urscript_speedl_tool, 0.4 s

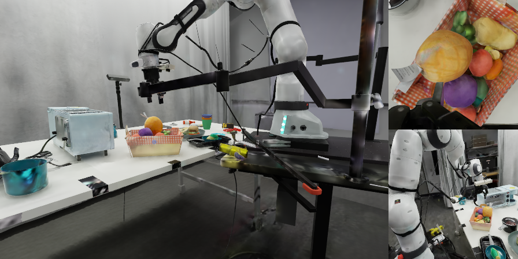R -186 68 1038, 10 99 12, 72 1 -69, 86. Camera 310, 0 19 98, 100 0 0

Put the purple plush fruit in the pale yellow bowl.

speedl(in_tool([-0.064, -0.015, 0.039, 0.01, 0.02, -0.02]), a=5)
rq_move(4)
